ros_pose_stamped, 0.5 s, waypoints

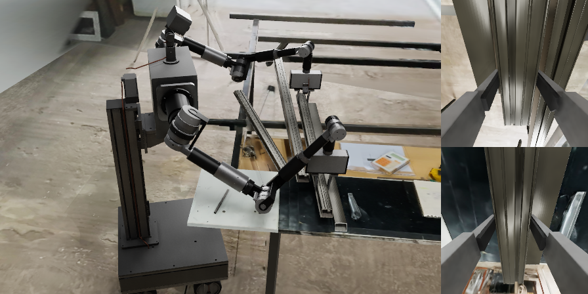R 586 -490 68, -1 0 -100, 98 -21 -1, 40. L 733 185 65, -1 0 -100, -98 21 0, 40. Base. Camera -58 -1839 1241, 15 81 -56, 98 -18 0
right_pose: {position: {x: 0.5864, y: -0.4904, z: 0.0678}, orientation: {x: -0.778, y: -0.628, z: 0.002, w: 0.003}}
right_gripper: {position: 0.0399}
left_pose: {position: {x: 0.7331, y: 0.1855, z: 0.0649}, orientation: {x: 0.628, y: -0.778, z: 0.000, w: 0.004}}
left_gripper: {position: 0.0399}
base: {forward: 0.0000, left: 0.0000, turn_left: 0.000}

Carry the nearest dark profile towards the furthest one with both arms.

right_pose: {position: {x: 0.5845, y: -0.4866, z: 0.0428}, orientation: {x: -0.780, y: -0.625, z: 0.002, w: 0.003}}
right_gripper: {position: 0.0000}
left_pose: {position: {x: 0.7365, y: 0.1881, z: 0.0408}, orientation: {x: 0.625, y: -0.780, z: 0.000, w: 0.003}}
left_gripper: {position: 0.0000}
base: {forward: -0.0002, left: -0.0001, turn_left: 0.000}
